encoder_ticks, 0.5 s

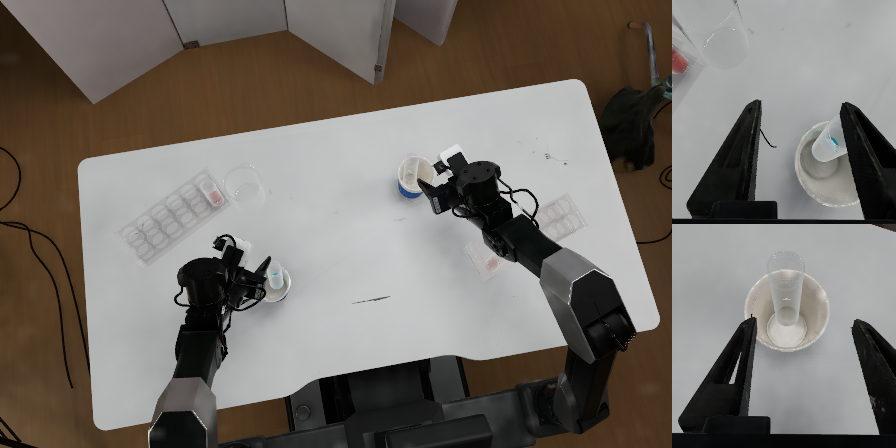R joints 20 119 -76 -3 1 0, 481 -159 153, 72 26 -65, 35 -94 0, 59. L joints -8 100 -49 -8 -20 15, 383 220 165, 64 -44 -63, -55 -84 2, 51. Camera 144 105 1210, 25 -5 -97, -18 -98 0
2273,3404,1183,2016,2058,2051,59,1959,3182,1488,1957,1821,2221,51

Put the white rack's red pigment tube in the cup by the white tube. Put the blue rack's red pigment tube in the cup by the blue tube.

2228,3124,1567,1910,2055,2049,60,2202,3493,1062,2159,1469,2518,52
